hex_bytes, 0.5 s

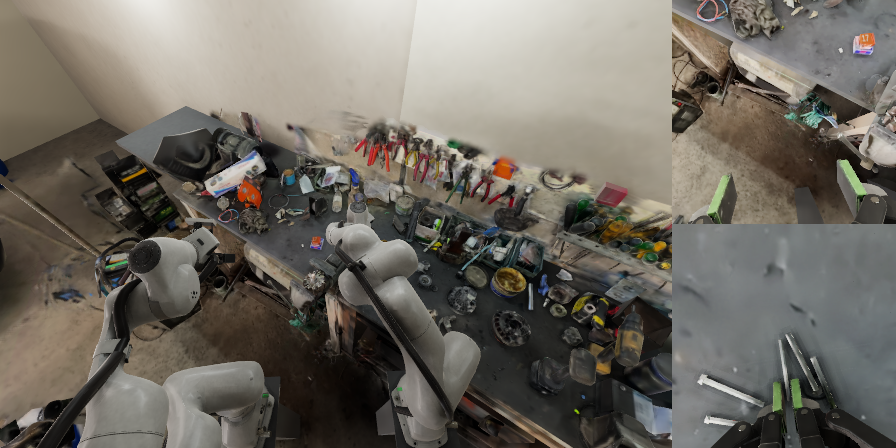R 74 1138 795, 1 98 17, 100 0 -6, 10. L -406 753 465, -2 86 50, 100 1 3, 88. Camera 1152, -2 78 63, 100 2 0

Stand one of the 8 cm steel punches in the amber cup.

8068017CF800800800FF3800800800800800800000
